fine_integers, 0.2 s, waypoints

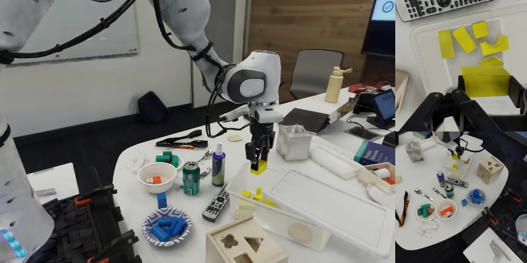R 655 -45 185, 0 -5 -100, 96 28 -1, 55. Camera 142 -521 628, 46 77 -44, 86 -51 -1
65512,-4469,18521,18637,24865,-666,5527

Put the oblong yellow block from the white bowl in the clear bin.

65935,-4933,17975,18439,25031,-429,1596
